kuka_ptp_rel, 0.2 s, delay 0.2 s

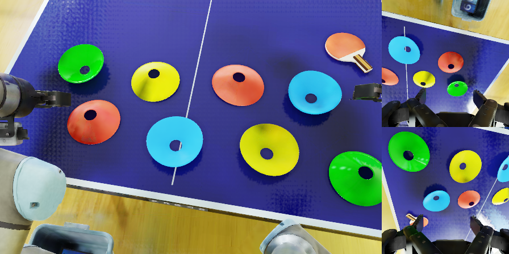R joints 44 -120 113 -100 -66 -36, 414 -378 381, 48 11 -87, 5 99 15, 88. L joints 73 -126 111 -104 -81 -16, 379 370 419, 48 2 -88, -2 100 1, 88. Camera -3 24 1023, 47 3 -88, 1 -100 -3

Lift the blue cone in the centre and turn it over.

R: PTP_REL {A1 -2.10, A2 11.09, A3 2.23, A4 -8.21, A5 6.65, A6 6.45}
